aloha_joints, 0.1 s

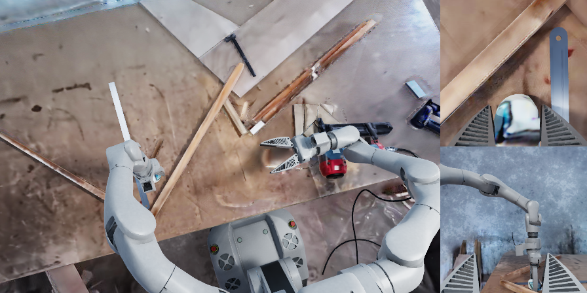R joints 9 -62 -110 -81 94 52 75, 411 -63 260, 0 98 17, 100 0 0, 97. L joints -54 39 146 -60 44 -57 -7, 521 381 28, 0 0 -100, 0 100 0, 70. Camera 219 175 1300, 26 -8 -96, -29 -96 0
[-0.934, 0.683, 2.552, -1.056, 0.761, -0.989, -0.126, 0.58, 0.149, -1.090, -1.913, -1.414, 1.635, 0.913, 1.312, 0.81]

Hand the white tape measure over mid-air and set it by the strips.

[-0.925, 0.680, 2.553, -1.051, 0.766, -0.983, -0.122, 0.52, 0.149, -1.090, -1.913, -1.414, 1.635, 0.913, 1.312, 0.82]
